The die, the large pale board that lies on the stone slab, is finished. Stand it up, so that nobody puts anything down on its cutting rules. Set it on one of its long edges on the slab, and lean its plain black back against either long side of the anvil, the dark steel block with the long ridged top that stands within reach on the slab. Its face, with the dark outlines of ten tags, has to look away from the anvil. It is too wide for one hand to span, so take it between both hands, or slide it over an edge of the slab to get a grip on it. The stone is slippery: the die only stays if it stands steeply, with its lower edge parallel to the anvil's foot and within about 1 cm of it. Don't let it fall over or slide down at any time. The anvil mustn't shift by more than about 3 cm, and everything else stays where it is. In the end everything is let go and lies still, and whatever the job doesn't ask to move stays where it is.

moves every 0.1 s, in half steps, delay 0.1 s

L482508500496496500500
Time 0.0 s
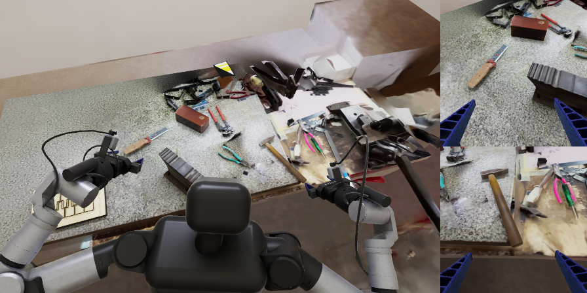C555 R606739379474559576595500532104e613706263 L422707385526557578595498470103e379680273

L462514502492492501500
L441524504488488501500
L435528504486488501500
L440528502486488499500
L439528504486488499500
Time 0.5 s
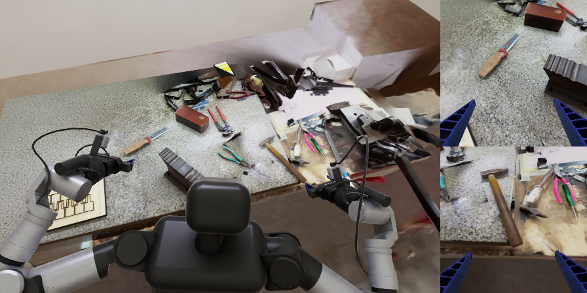C555 R606739379474559576595500532104e613706263 L411712386520564574597497477103e379679274

L435532504486486501500
L439530504488486501500
L440530502488488501500
L436532502486488501500
L438532502486486499500
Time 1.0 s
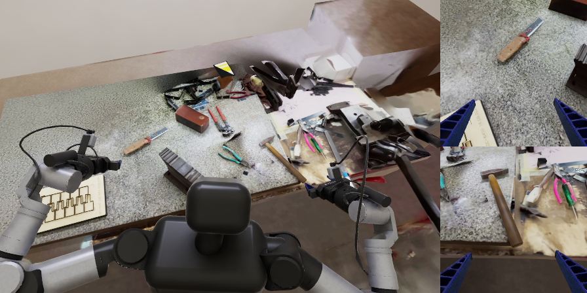C555 R606739379474559576595500532104e613706263 L396719387512572568599495488103e379677276

L437534504486486499500
L433536503486488501500
L438534502486488501500
L438536502486488501500
L436538502486488501500
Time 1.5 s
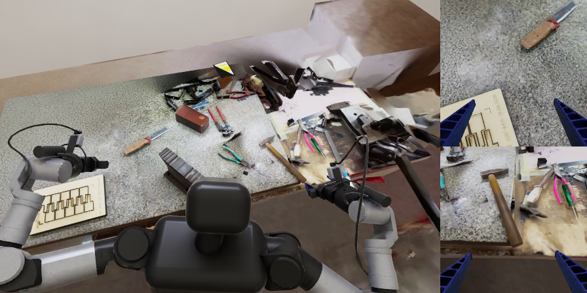C555 R606739379474559576595500532104e613706263 L380727388505580560600494499103e378675282

L436538502486486501500
L438538502488486501500
L436540502486488501500
L436540500486488501500
L438540500488486501500
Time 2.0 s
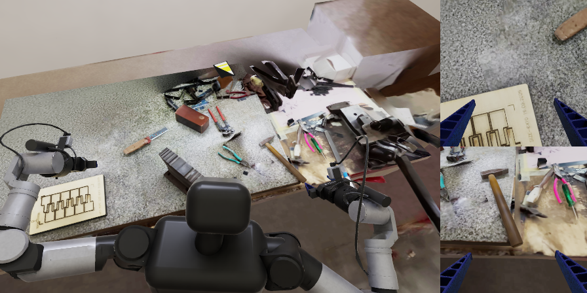C555 R606739379474559576595500532104e613706263 L365737388499586551599495510103e377674291

L438542500486486501500
L438542502486486501500
L440540502488488501500
L448534499490490501500
L458528500492490501500
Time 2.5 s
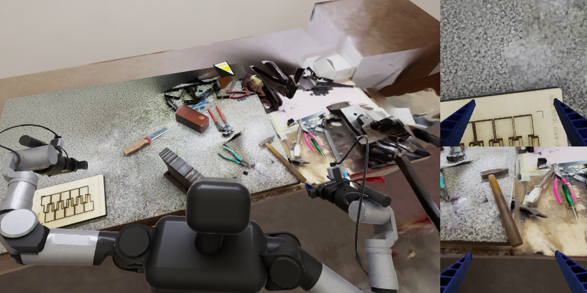C555 R606739379474559576595500532104e613706263 L350747389494591540598498521103e377674302

L466522501494492501500
L476514500496496500500
L480512498496496500500
L482512498
L484512498496498502500
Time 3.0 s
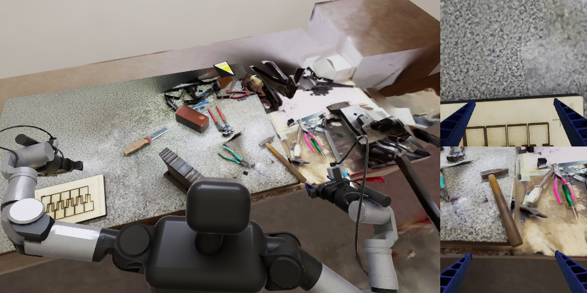C555 R606739379474559576595500532104e613706263 L344751389492593536597499526103e377675308

L486510499496496502500
L490508499
L490508499
L488508499498498500500
L488508499
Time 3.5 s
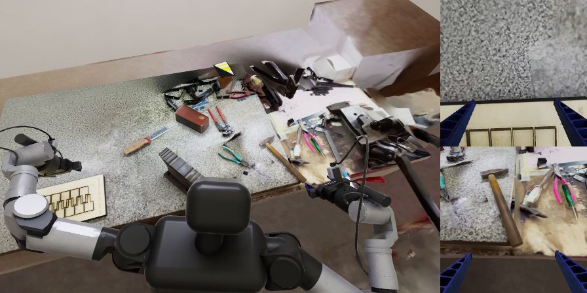C555 R606739379474559576595500532104e613706263 L341753389491594534596500528103e377675311

L492506499
L496502498
hold
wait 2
L490518499498498500500
L484534498
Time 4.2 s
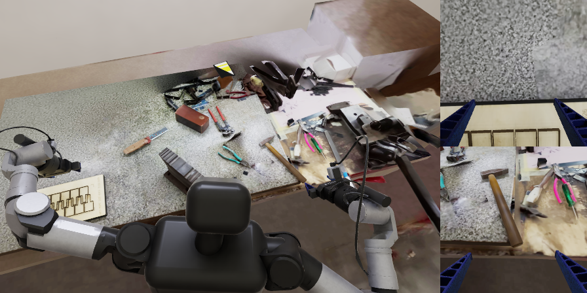C555 R606739379474559576595500532104e613706263 L340755389491594533596500528103e378676313

L488546495
L495548491
L503542488
L506532484
L506516477502498500500
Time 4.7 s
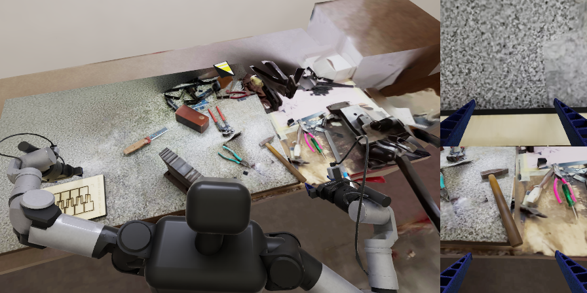C555 R606739379474559576595500532104e613706263 L338764388490594532596500529103e378677314

L507508469504498500500
L515504455508500503500
L522504444512502503500
L527504432512502503500
L527506430510502503500
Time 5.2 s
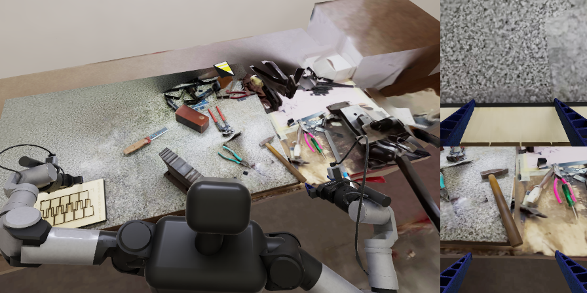C555 R606739379474559576595500532104e613706263 L340765378487591540595500530103e377674299

L527508434510502501500
L524508440512500501500
L519506452510500503500
L516506461506500503500
L510486479510500503500
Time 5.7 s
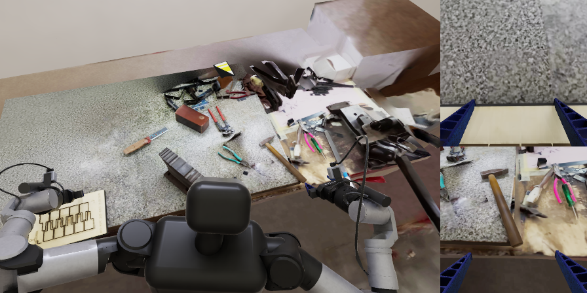C555 R606739379474559576595500532104e613706263 L345765366484585551596500530103e380670280

L505466488514500503500
L507460473513506515460
L512460457512514525460
L520470438507516529462
L521472436507516529481
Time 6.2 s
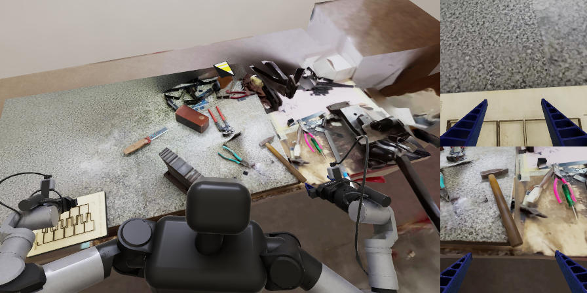C555 R606739379474559576595500532104e613706263 L346756358476576560596511524066e387667266

L517488455502510516492
L515490455504510519500
L516482445507514527500
L515490455504508517500
L516492459506510517500
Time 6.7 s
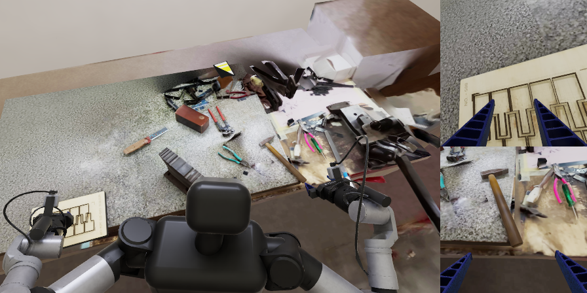C555 R606739379474559576595500532104e613706263 L349751344468567566594531515053e400665251

L518488445507516527500
L513496455504508517500
L514498459504510517500
L515494447507516527500
L515502429507516529500
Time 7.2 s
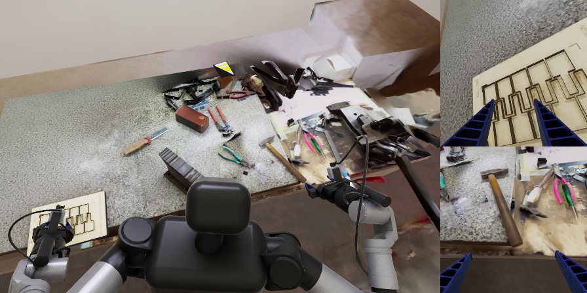C555 R606739379474559576595500532104e613706263 L353749333464556574587549505053e412666242

L517502435507518529500
L512506439507516529500
L510508443509516529500
L509512453509518529500
L506514456507518531500
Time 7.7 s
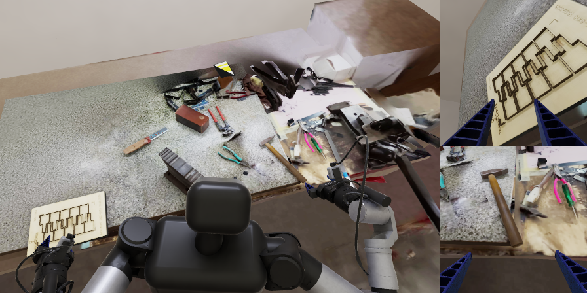C555 R606739379474559576595500532104e613706263 L357749319464540584570571496053e421671236

L506516462507518531500
L505518466509516529500
L505522474509518529500
L504524478509518531500
L502526484509518531500
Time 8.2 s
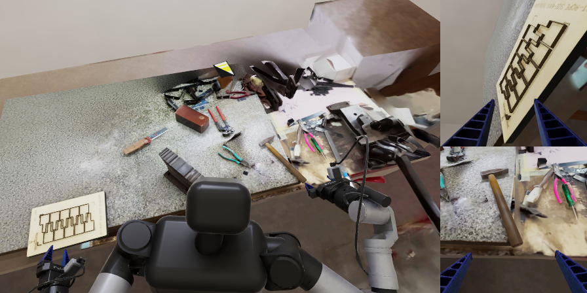C555 R606739379474559576595500532104e613706263 L359753311471524593546588491053e422685232

L501528486509518529500
L501530490509518529500
L499532492509516529500
L498522496506508519500
L496518496505506515500
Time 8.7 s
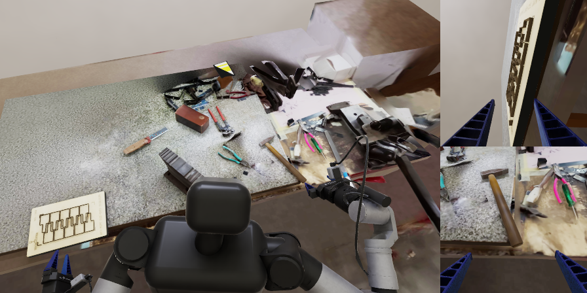C555 R606739379474559576595500532104e613706263 L360759309482510598520598494053e418703232

L500518496506508517500
L498520498507508515500
L498516500505506513500
L498510500501504508500
L500508500501504506500e505530507
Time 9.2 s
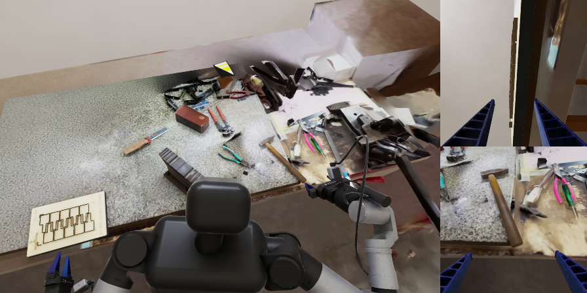C555 R606739379474559576595500532104e613706263 L360763308487504599508600497053e416712235

L500510500503504508500e505538509
L496508500505504511500
L498510500505504511500
L496506500503502506500
hold
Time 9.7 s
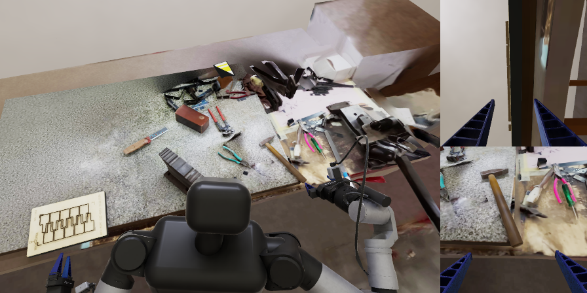C555 R606739379474559576595500532104e613706263 L361765308491500600501600500053e415719237

hold
hold
hold
L499498512500502500481
L498496522500502500481
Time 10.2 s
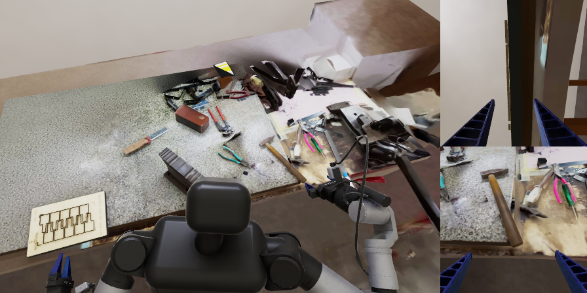C555 R606739379474559576595500532104e613706263 L360765309491500600500600500049e415720238

L496496538500502500489
L495498546
L495496548e504514502
L495498546e506516505
L494496536
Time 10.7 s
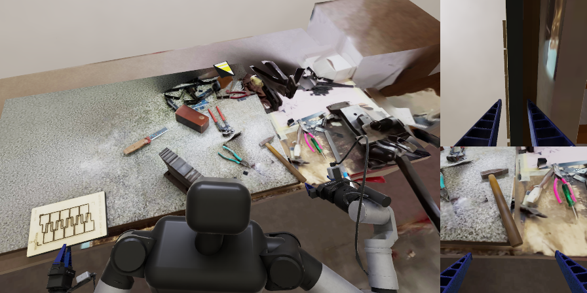C555 R606739379474559576595500532104e613706263 L359765318492500600500600500035e414720239

L497498526
L499502514500500500467
L501504508498500500467
L502498504500500500480
L502496502502500500483
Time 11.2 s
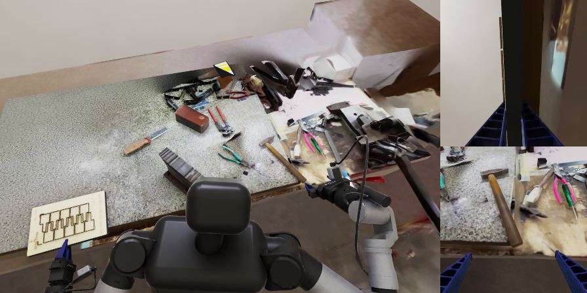C555 R606739379474559576595500532104e613706263 L358765322492501600500600499018e414721239

L500496502502500500483
L500496502502500500483
L496482502498492500490
L490470503496486498490
L480448514492478495490
L477430530488474495490e548446467
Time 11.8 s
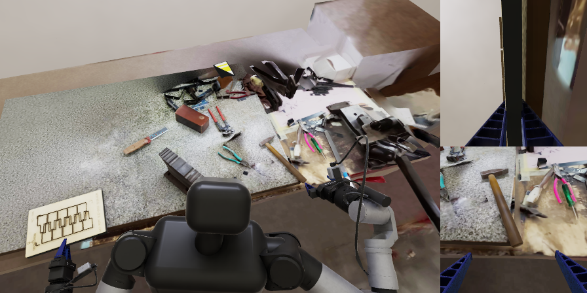C555 R606739379474559576595500532104e613706263 L357763323484505599502600495018e417717236

L479424548486478495490e531442475
L480430562484482494490
L484446563487488493490
L489460553490492495490
L490472541492494495490
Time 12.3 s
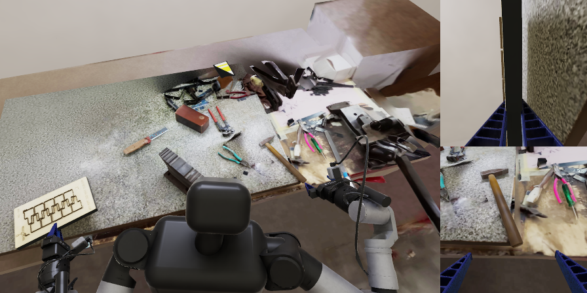C555 R606739379474559576595500532104e613706263 L350751334467520592512598482018e421705232

L491476531492496497490
L496480522
L496482520498498500490
L494486518498496498490
L496484520
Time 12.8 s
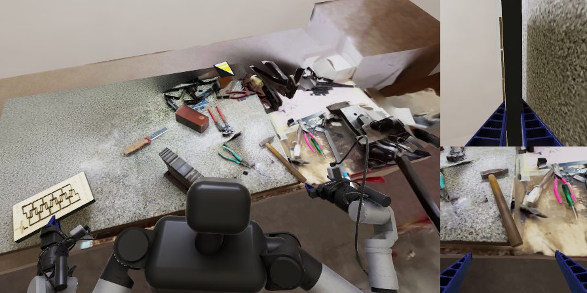C555 R606739379474559576595500532104e613706263 L348748340463527589516596477018e417701233

L498486516498500500490
L496486516
L497486514498500502490
L497486514
L499486514500500500490
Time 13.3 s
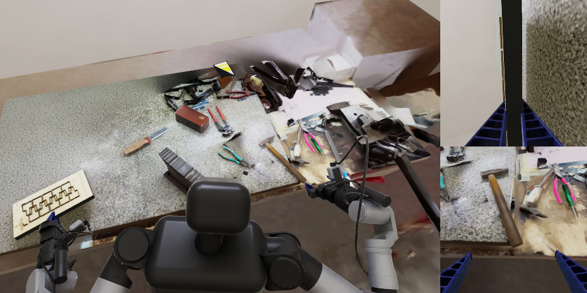C555 R606739379474559576595500532104e613706263 L347747343462530588518595475018e414700234

L499488510
L499490506
L498492504
L498492504
L500494502
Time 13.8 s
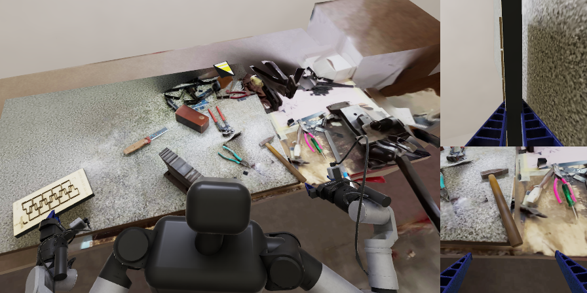C555 R606739379474559576595500532104e613706263 L347746344462530588518595475018e413699234

L500496502
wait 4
L494496518496494498490
L488492537493490493490
L486486559491486491490
L485486569491484493490
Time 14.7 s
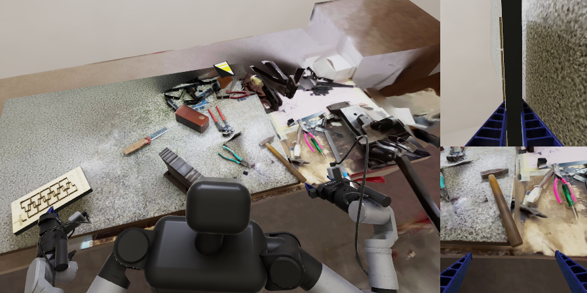C555 R606739379474559576595500532104e613706263 L345745348458535584523593473018e409700236

L491488549494490495490
L493486552494486495490
L484488557491478493490
L491480569493476493490
L499476572493476493490
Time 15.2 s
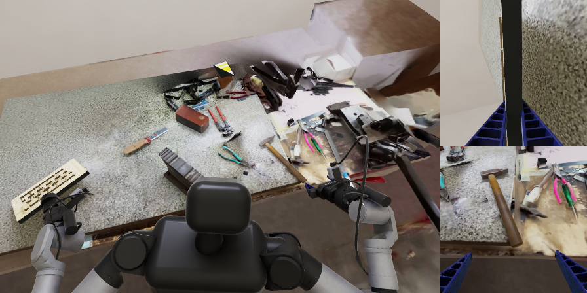C555 R606739379474559576595500532104e613706263 L341743362448545573535589471018e394704249

L506478565493470493490
L514476564493468493490
L529476555493468491490
L539476550493466489490
L549476537493466489490
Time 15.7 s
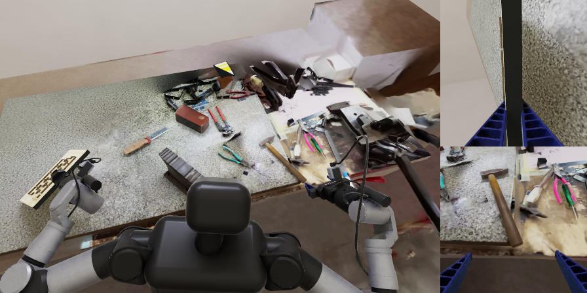C555 R606739379474559576595500532104e613706263 L346739377435555553552582478018e376700279

L554472527493468491490
L533478515496480496490
L533478509496480498490
L548484503495472491490e538394582
L544476506496478496490
